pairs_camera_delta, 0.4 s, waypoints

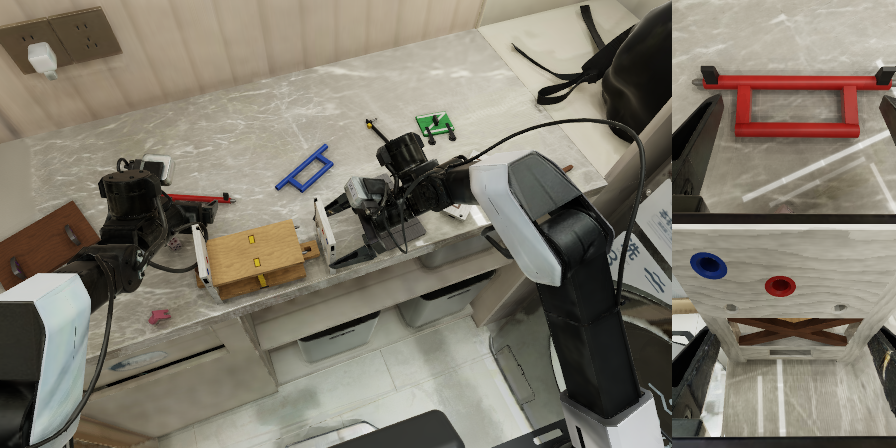R -11 25 729, -88 43 19, -29 -82 49, 90. L -264 -37 767, 5 -36 93, 100 7 -3, 100. Camera 675, 0 -52 -85

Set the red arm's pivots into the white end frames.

R: grip=-41 | L: position x=-2 y=+6 z=+30 rotation rx=-0.9 ry=+0.5 rz=+0.3
